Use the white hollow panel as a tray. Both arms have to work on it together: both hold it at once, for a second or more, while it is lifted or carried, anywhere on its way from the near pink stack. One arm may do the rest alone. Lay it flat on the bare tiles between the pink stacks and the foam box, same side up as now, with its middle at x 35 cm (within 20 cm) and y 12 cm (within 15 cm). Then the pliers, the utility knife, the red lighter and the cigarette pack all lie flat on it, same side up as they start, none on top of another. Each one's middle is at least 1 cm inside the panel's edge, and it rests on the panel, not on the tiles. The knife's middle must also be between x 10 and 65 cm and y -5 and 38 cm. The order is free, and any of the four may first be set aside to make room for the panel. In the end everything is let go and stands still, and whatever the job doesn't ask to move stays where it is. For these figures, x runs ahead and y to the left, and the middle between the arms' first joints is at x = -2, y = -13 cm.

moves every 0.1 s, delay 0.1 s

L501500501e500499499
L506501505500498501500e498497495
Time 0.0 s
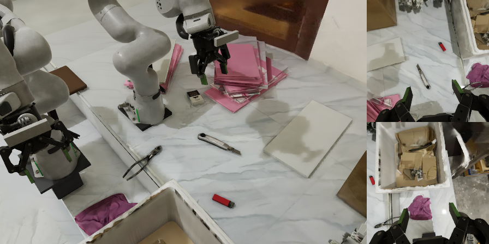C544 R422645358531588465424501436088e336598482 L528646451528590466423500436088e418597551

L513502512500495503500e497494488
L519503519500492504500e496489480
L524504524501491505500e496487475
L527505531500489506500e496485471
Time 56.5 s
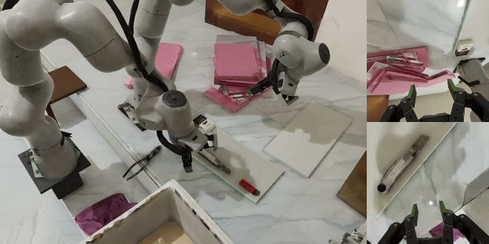C544 R502722424514599508513506401051e410579434 L573693501454576546429500429073e504584502

R466500509500486496500
R467500509501486497506
R466499509500486497506
R467499509500486497506
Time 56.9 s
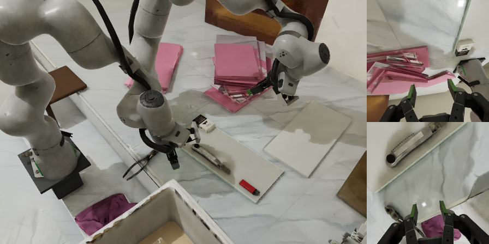C544 R488722428516598511534505406057e400575434 L573693501454576546429500429073e504584502

R466500509500486496500
R467500509501486496500
R467499509501486496500
R467499510500486497500
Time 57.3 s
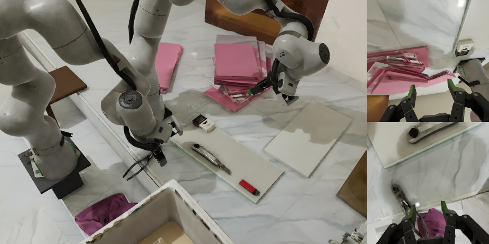C544 R474722432518597515553503416059e391573436 L573693501454576546429500429073e504584502

R468500510500487497500
R481500506500493498500
R486505505500494498500
R487510506500493499500
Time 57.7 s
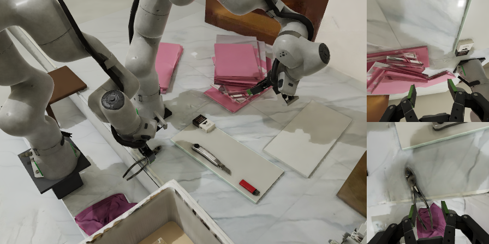C544 R465723435519597518565501424059e384572436 L573693501454576546429500429073e504584502

R485512506500494499500
R492511504500496499500
R497510504
R497510502500498499500
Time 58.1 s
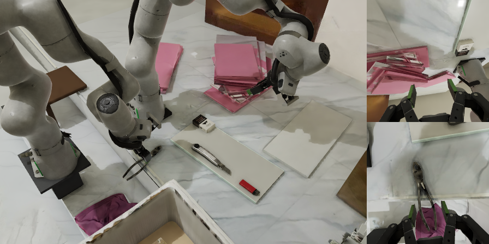C544 R460727437518596520570501428059e387572437 L573693501454576546429500429073e504584502

R499508502
R498506502500498499500
R498506502
R498507502
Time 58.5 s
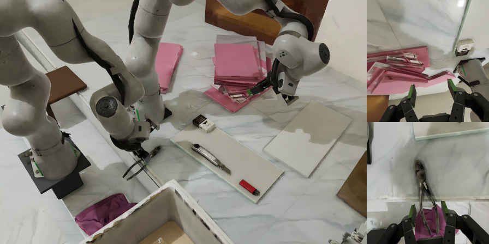C544 R459730438519596520572500430059e392573438 L573693501454576546429500429073e504584502

R499507502500499500500
R500504502
hold
hold
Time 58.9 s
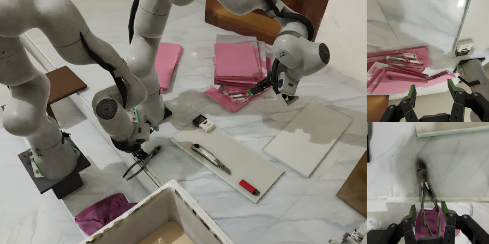C544 R459732438519596520572500431059e395574438 L573693501454576546429500429073e504584502

hold
R499505499
R499509498500502500500
R500512497
R502508498
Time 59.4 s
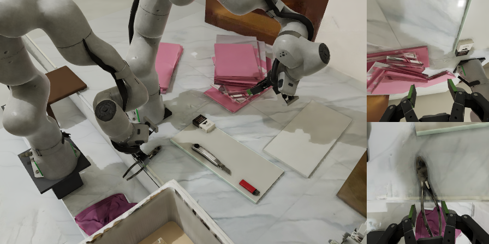C544 R458734438519596520571501430059e397574439 L573693501454576546429500429073e504584502

R501506500
R501506500
R501508500
R502509501
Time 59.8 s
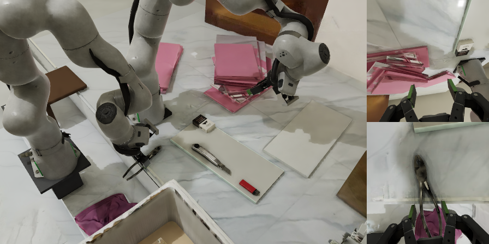C544 R459737438519596520571500430059e401576439 L573693501454576546429500429073e504584502

R501506501
R501503500500501500460
R501501500500501500460
R500501500500500500460
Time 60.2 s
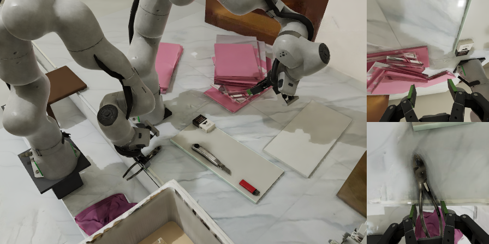C544 R459738438519596520571501429047e404577440 L573693501454576546429500429073e504584502

R500501500500500500460
R500501500500500500460
R500501500500500500460
R498483498500500500460
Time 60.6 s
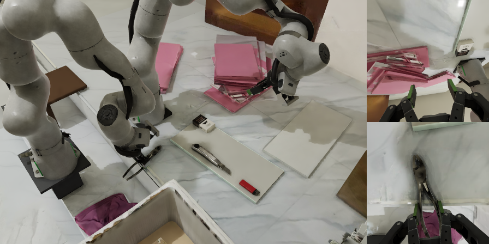C544 R459738438519596520571500429043e400576439 L573693501454576546429500429073e504584502

R496466496
R499456496500499499490
R501462498500498500490
R514481499500492501490
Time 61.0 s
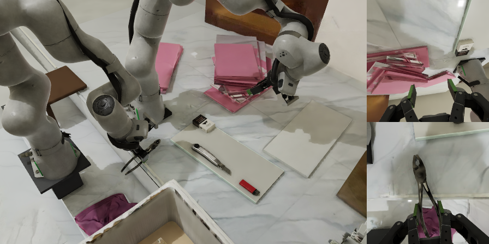C544 R459726437520596520572499430043e387572437 L573693501454576546429500429073e504584502

R526490500500486501490
R534497503501484500490
R535500501500484501490
R535500502500484500490
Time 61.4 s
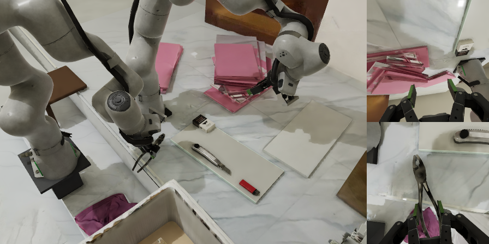C544 R471723438514596523586500448043e389573436 L573693501454576546429500429073e504584502

R535499503500484500490
R535498503501484500490
R534499502501484501490
R535499502500484501490
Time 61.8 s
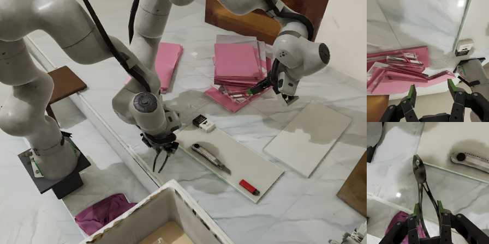C544 R485723440508596526596500471043e401576435 L573693501454576546429500429073e504584502

R535499502500484501490
R535498502500484500490
R535498502500484500490
R534498501500484500490
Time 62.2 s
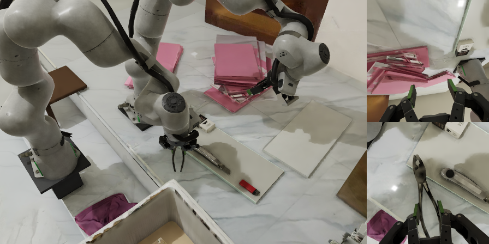C544 R499723441502596527600499495043e412580435 L573693501454576546429500429073e504584502

R534499503500484501490
R535498502500484501490
R535498502500484501490
R535497502500484500490
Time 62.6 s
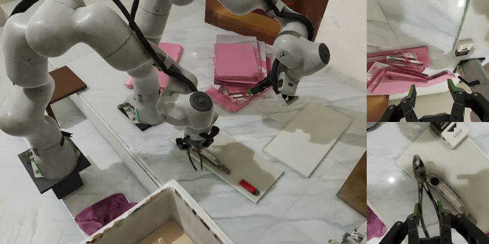C544 R513723443495596527598500519043e423587434 L573693501454576546429500429073e504584502

R535497502500484500490
R535498502500484501490
R535498502500484501490
R536498501500484501490
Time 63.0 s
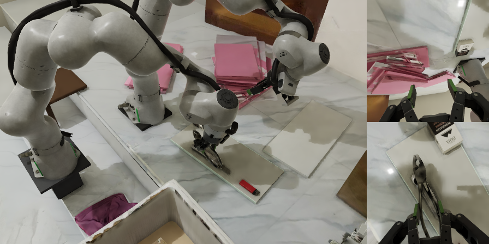C544 R526723444490596525592500539043e432595433 L573693501454576546429500429073e504584502

R535497501500484501490
R535496501500484501490
R536497501499484500490
R530502501499486500490
